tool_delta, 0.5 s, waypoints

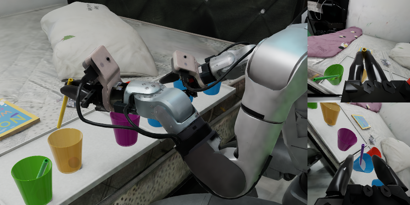R 26 372 750, -85 48 22, -5 -50 87, 40. L -162 284 580, -92 5 39, 37 -16 91, 7. Camera 513, 0 48 88, 100 0 0

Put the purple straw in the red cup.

R501503514499500500499 L485499499499500500493
